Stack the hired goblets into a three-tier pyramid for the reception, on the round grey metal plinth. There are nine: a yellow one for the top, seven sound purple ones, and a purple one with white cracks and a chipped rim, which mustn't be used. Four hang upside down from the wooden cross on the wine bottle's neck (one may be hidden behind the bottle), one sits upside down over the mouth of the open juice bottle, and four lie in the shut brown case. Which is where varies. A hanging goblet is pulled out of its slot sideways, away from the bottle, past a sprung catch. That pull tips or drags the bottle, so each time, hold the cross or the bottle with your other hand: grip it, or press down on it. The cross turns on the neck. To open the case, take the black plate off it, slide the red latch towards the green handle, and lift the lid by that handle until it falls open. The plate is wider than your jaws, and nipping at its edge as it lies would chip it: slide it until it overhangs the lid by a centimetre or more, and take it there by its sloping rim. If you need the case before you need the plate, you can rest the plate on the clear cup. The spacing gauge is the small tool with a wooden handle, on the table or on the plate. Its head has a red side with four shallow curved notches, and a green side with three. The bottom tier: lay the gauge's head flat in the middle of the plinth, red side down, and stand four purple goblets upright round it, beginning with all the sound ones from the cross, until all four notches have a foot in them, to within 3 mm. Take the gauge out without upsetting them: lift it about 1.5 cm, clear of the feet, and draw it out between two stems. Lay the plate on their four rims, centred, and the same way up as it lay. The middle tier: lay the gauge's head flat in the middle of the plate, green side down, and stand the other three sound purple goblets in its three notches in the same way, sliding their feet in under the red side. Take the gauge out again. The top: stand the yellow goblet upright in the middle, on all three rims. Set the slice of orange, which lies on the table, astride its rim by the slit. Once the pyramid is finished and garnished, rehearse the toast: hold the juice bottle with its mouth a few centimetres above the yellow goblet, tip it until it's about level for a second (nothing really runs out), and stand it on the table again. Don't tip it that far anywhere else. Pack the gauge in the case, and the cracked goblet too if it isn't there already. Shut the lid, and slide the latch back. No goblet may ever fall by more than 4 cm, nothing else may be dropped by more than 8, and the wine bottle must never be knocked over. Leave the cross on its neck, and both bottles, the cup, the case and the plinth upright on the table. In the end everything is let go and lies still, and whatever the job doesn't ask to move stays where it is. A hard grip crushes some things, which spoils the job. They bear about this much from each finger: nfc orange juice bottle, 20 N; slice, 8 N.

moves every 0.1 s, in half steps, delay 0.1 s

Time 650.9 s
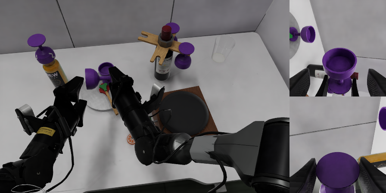C559 R478620339455505589488599488049 L460616325522527594508404525070

R496506498
R498506500
R500504500
hold
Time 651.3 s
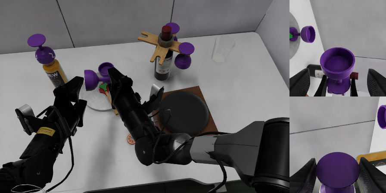C559 R478621338454506589489599488049 L460616325522527594508404525070

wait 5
L503506514
L505510529500502498500
L506510527
L509508531
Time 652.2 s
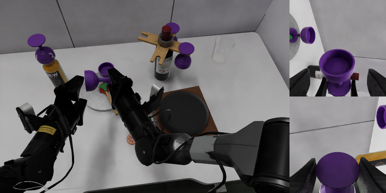C559 R478621338454506589489599488049 L460617326523526594509404525070

L511508531500502496500
L511510533
L510508525
L508504523
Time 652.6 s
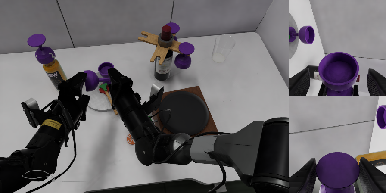C559 R478621338454506589489599488049 L461618330524526593508404525070

L506502523
L504502524
L506504525500500496500
L506504525
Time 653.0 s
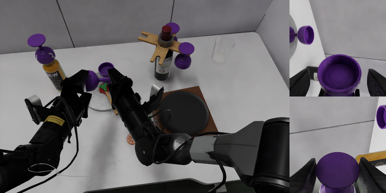C559 R478621338454506589489599488049 L462619332525526593508404525070

L504502518
L503498512
L501498508
L501498508
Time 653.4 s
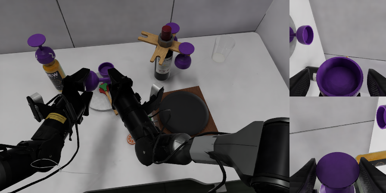C559 R478621338454506589489599488049 L462620334525526593507404525070

L501498508
L501498508
L501500506500498498475
L502500504500498500475
L500502502500500500486
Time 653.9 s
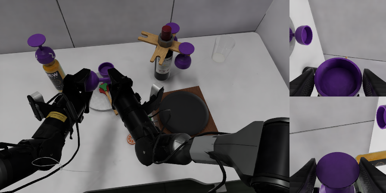C559 R478621338454506589489599488049 L462620335525526593506403525057

L500500502500500500490
L500500502500498500490
L500500502500500500490
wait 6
R498500500500500500514
R498500500500500500514
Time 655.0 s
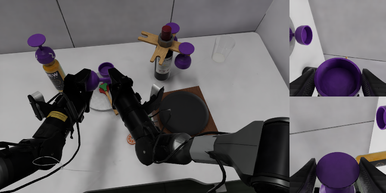C559 R478621339455506589489599488051 L463620335525526593506403525056

R498500500500500500510
L502498498
L504498498
L504498498
L502498498
hold
R512498481
R524498460
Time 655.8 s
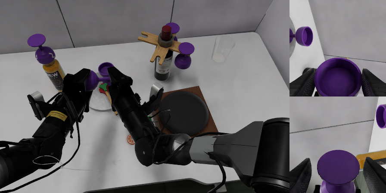C559 R477621338454506589489599488062 L462620336525526593506403525056

R533498447
R537492447
R550480482509500493500 L499508506501504514490
R561472514516494481500 L499518516501508530490
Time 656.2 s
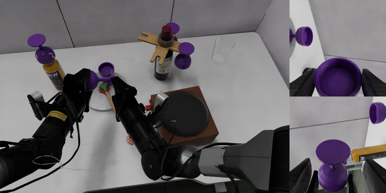C559 R481622330453508588492599487062 L462620336525526593507403525056

R573468533523490470500 L500526522502512542490
R575470537526484462500 L498532526502514548490
R572478529526482460500 L496530526503516551490
R568484524526482458500 L494528526503516551490
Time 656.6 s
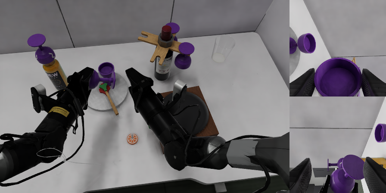C559 R492617335449505586507600498062 L462623339525529592527406522056

R564488520526484458500 L492526525504516549490
R563490518528484458500 L489524527504516549490
R559494515528486460500 L489524527506516549490
R557496513528486460500 L488522527506516549490
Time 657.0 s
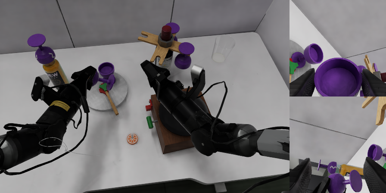C559 R503615340443505582528595514062 L461626343525533591552416516056

R553498513528486460500 L488522525506518549490
R551498515528486458500 L486522525504518549490
R549500514528484458500 L484524527504518549490
R547502516528484458500 L484524527504518547490
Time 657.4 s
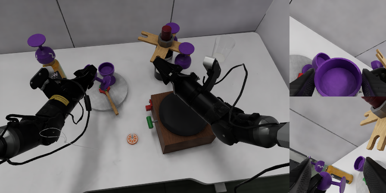C559 R512614343438505578545584530062 L459628348525536590573432507056

R545504518526484460500 L482526526506518547490
R542504520528484460500 L482526526506518547490
R540500524528484462500 L482528526506518547490
R540502528528484462500 L479530528506518547490
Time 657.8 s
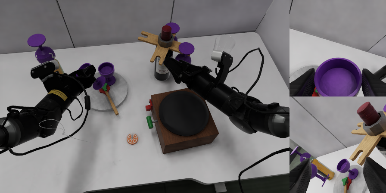C559 R520615347433509573559567546062 L456632352525539589588452496056

R539506532528482462500 L479534530506518547490
R539510532528480462500 L479538532506520547490
R539512534528478462500 L481544536506520545490
R539512534525478464500 L482550541506522545490
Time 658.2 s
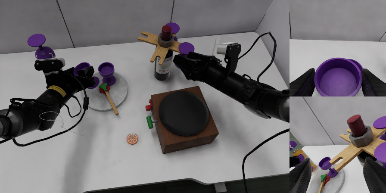C559 R527617352428514568566546560062 L453637357525542587596476484056

R539516536525476464500 L488556543509522539490
R539520536525476466500 L494556546511520531490
R526514522516482477500 L497536532508514519490
R522514518514484481500 L503528516505506509490
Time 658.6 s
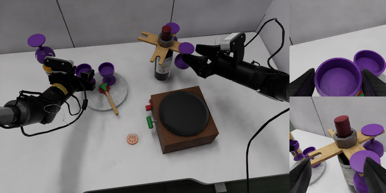C559 R533620359424520561565524572062 L451647363526545585596496472056

R522514520514484483500 L503522506
R524514522514484483500 L504524504
R519510516511488487500 L500518504
R515508511509490491500 L500510502
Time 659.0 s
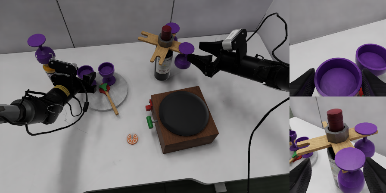C559 R537623362421525556560512579062 L451651364527544585595500470056

R511508509507490493500
R511508511507490495500
R511508511507492495500
R511506509507492495500
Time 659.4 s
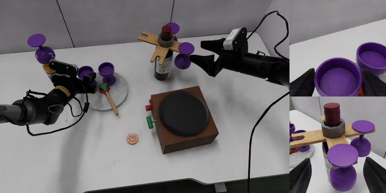C559 R539625364420527554557506582062 L451651365527544586595500470056

R511506509507492495500
R511504507504494496500
R508500505
R504498502
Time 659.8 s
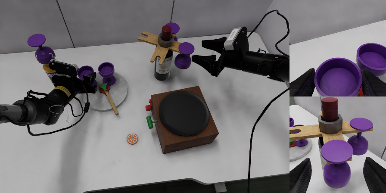C559 R541627366419529551554501584062 L451651365527544586596499471056

R502496500
R500496500
R502496500
R502496500
hold
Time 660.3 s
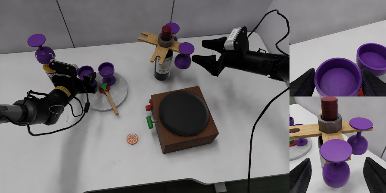C559 R541627366419528551553500585062 L451651365527544586596499471056

hold
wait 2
L502504498
L506506499
L508506497
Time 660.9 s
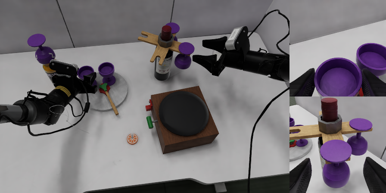C559 R541626366418528551553501585062 L451651365527544586596499471056

L510506497502500500490
L508506497
L509508495
L504508496
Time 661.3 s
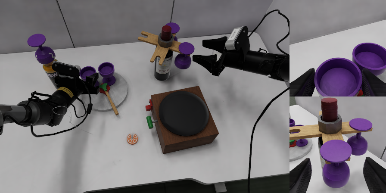C559 R541626366418528551553501585062 L453652365527543586596500470056

L502506496
L500504498
hold
hold
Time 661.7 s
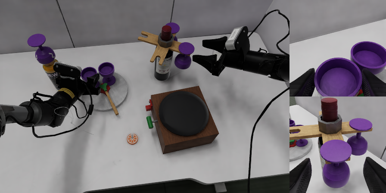C559 R541626366418528551553501585062 L453653364527542586596500471056

hold
L500502496
L502502496
L502502496
L504502496
L502502496
L500504498
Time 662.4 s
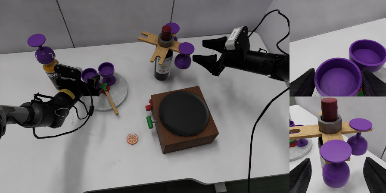C559 R541626366418528551553501585062 L454653364527543586596500471056

L500504498
L500504500
L498504500
L498502500
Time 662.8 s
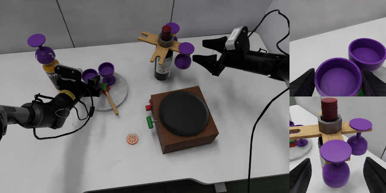C559 R541626366418528551553501585062 L454654363527543586596500471056

hold
hold
L498502498500500502516
L498502500500500502516
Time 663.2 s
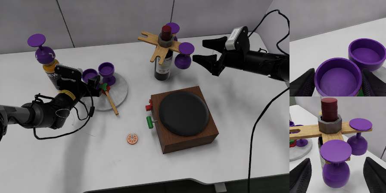C559 R541626366418528551553501585062 L454654363527542586596500471058

L498502500500500500511
hold
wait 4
L495496488
L490490475
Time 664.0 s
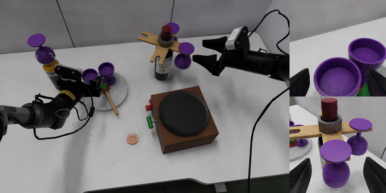C559 R541626366418528551553501585062 L454654363527542587595500470070

L488478461500502500500
L484462454
L494442477507500507500
L506432503509498511500
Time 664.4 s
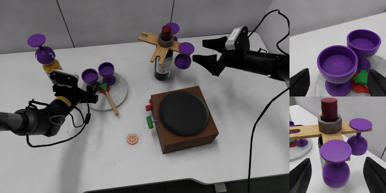C559 R541626366418528551553501585062 L452653357527544586595500470070

L525416534510498519486
L545406554508498525486
L561412556502502520492
L570428547495506516500
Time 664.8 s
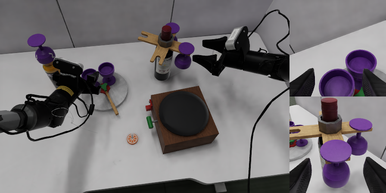C559 R541626366418528551553501585062 L456642362522543588595512471057

L573442535489508509500
L552460521489506505500
L559466515490512503500
L569470514488518501500
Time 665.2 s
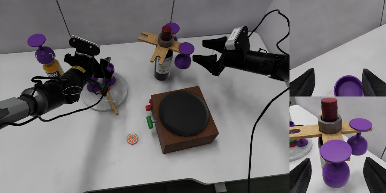C559 R541626366418528551553501585062 L465634368522547586593517467057

L573472513488520499500
L581474509488524497500
L586474506490528497500
L570478502492524497500
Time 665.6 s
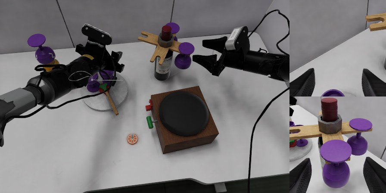C559 R541626366418528551553501585062 L476630370531552580589514457057

L572472501494528495500
L578468501497532492500
L566472500499526492500
L573466497501530490500
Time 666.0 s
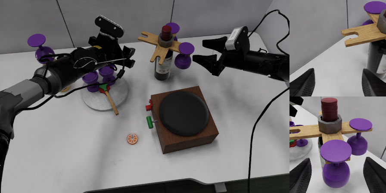C559 R541626366418528551553501585062 L487627371542554573583511445057

L579460497503532486500
L569462496503530488500
L567460494505530486500
L563462496505528484500
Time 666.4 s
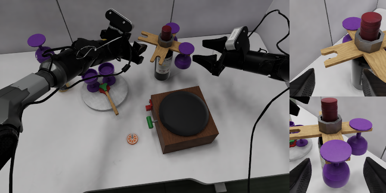C559 R541626366418528551553501585062 L495623372553551568575508435057

L561462495507528485500
L551466495507524487500
L543470496505520486500
L538472497505518484500
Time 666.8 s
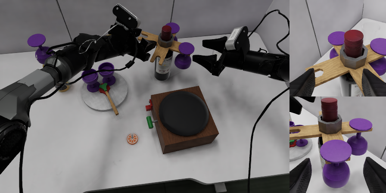C559 R541626366418528551553501585062 L504620372564545562567505426057

L534474497505514484500
L530476497505514486500
L528474497505512486500
L528472497505514486500
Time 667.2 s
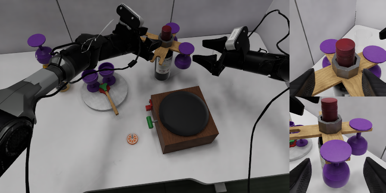C559 R541626366418528551553501585062 L508619373570540559563502423057

L526474496505514486500
L522476496503512488500
L516478495503508492500
L510478497503506494500
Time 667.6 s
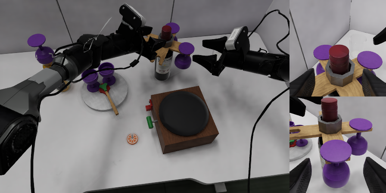C559 R541626366418528551553501585062 L511619373574537556560500420057

L508476497503506494500
L509478495503506494500
L509480495502506496500
L507484495
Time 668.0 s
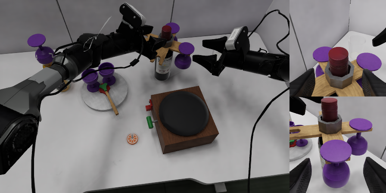C559 R541626366418528551553501585062 L511618373575536556560500420057

L504488496
L502492498
L500496500
hold
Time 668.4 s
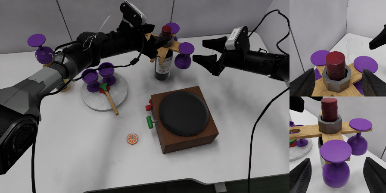C559 R541626366418528551553501585062 L512616372576534554558500419057

hold
hold
R485504507 L515506511
R472508516 L532512525
R464512521 L539520536
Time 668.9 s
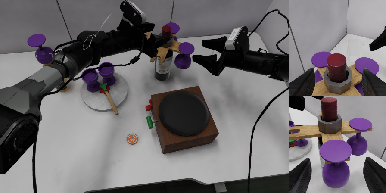C559 R540627366418528550553501585062 L513615374577534555558500419057

R460514524 L545528536
R462516525 L532526523
R464516525 L517516512
R476510518 L508508503
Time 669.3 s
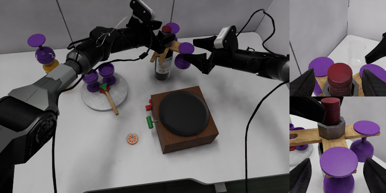C559 R535628369418527550552502585062 L518618378577534554557500418057

R489506511 L504504502
R497502508 L504504502
R499502506 L504504500
R500502504 L504504500502498500465
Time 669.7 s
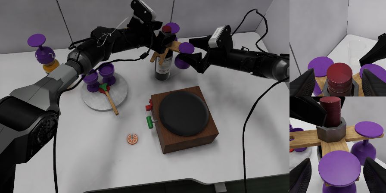C559 R532630371418527550552502585062 L518619379577535554557500418057

R500502504 L502502500502498500465
L500504500500498500480
L498504500500498500492
L498504502500498500492
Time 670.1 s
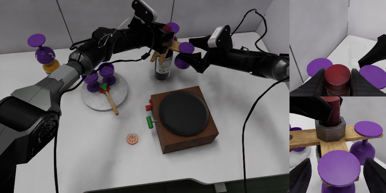C559 R532630371418528551553501585062 L519619379577534554558500418030

L498506500500500500492
L498504500
L498504500
L498504500
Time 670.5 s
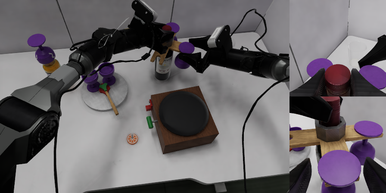C559 R532630371419528551553501585062 L519619379577533555558500419030

L498504500
R495500489500516500494 L498504500
R490500477500532500494
R485500468500542500500
R483500468500544500500
